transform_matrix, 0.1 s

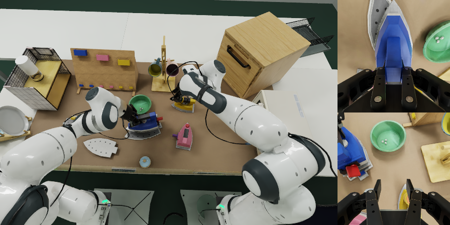R 548 -38 189, 13 54 -83, 98 -22 1, 49. L 421 145 120, 11 -43 -90, 97 25 0, 25. Camera -28 -24 1046, 48 1 -88, 3 -100 1
right matrix: 0.177 0.976 0.126 0.548 0.815 -0.217 0.537 -0.038 0.552 0.007 -0.834 0.189; gripper: 0.049
left matrix: -0.221 0.969 0.107 0.421 0.869 0.245 -0.430 0.145 -0.443 -0.002 -0.897 0.120; gripper: 0.025

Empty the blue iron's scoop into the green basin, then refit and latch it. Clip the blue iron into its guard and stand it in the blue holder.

right matrix: 0.119 0.988 0.100 0.561 0.673 -0.154 0.724 -0.127 0.730 -0.018 -0.683 0.160; gripper: 0.050
left matrix: -0.334 0.924 0.186 0.409 0.817 0.383 -0.432 0.124 -0.470 0.008 -0.883 0.114; gripper: 0.000
